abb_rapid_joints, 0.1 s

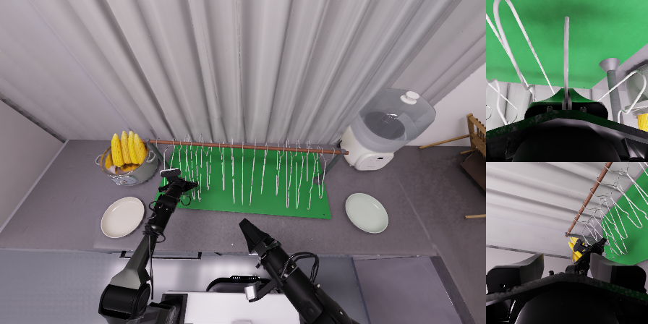R joints 63 69 -90 -34 44 -72, 233 -23 422, 77 61 -18, 1 -30 -95, 59. L joints -7 101 -84 21 34 -29, 496 281 150, 73 12 -67, -16 99 -1, 2. Camera 150 -9 865, 53 0 -85, 0 -100 0
T_ROB_R: MoveAbsJ [62.7,69.3,-90.3,-34.0,44.1,-72.1], vmax, fine, tool0;
T_ROB_R: g_MoveTo 59.4;
T_ROB_L: MoveAbsJ [-7.5,101.3,-84.3,21.2,34.3,-29.3], vmax, fine, tool0;
T_ROB_L: g_MoveTo 2.2;

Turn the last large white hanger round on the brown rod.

T_ROB_R: g_MoveTo 60.3;
T_ROB_L: MoveAbsJ [-7.4,101.2,-86.4,19.8,35.8,-27.6], vmax, fine, tool0;
T_ROB_L: g_MoveTo 0.0;
